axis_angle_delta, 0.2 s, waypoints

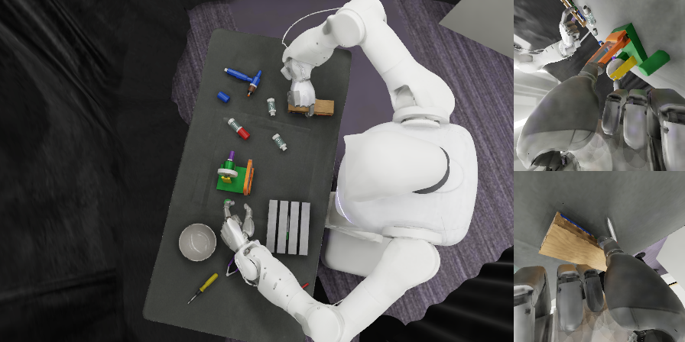R 282 -330 33, -1 0 -100, 8 -100 0, 47, tips -55 -62 200, -54 -120 199, -28 -72 101, -7 -73 95, 13 -82 86. L 476 107 97, -2 -87 -48, 100 -2 -1, 35, tips -49 68 196, -48 112 196, -26 75 101, -7 77 96, 12 80 85. Camera 393 244 1402, 3 -20 -98, -99 -14 0

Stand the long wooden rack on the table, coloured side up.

right position: 1.3 5.2 7.0; rotation: 0.24 0.23 -0.94 31.7; gripper: 0.0; index: 0.0 0.0 0.0
left position: -2.7 -2.4 13.0; rotation: -0.83 0.48 0.28 14.2; gripper: 6.8; thumb: -0.6 -1.4 0.3; index: -0.6 1.9 0.3
